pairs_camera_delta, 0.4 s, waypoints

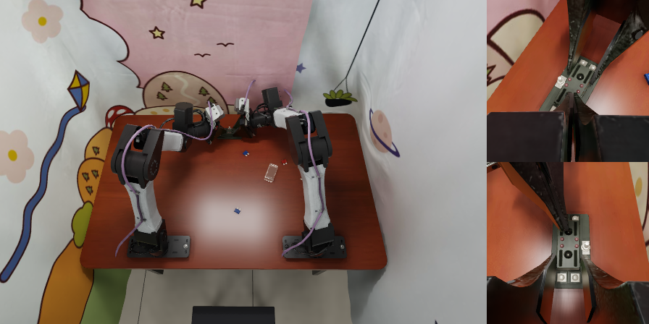R -32 -122 1117, -93 15 35, 2 -89 45, 28. L -76 -122 1103, 81 -23 54, 47 80 -37, 0. Camera 970, -2 -46 -89

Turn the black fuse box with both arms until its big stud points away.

R: position x=-4 y=+6 z=-2 rotation rx=-1.1 ry=-2.0 rz=-0.6 grip=-8 | L: position x=-5 y=-11 z=-21 rotation rx=+1.5 ry=-0.8 rz=-1.2 grip=+1
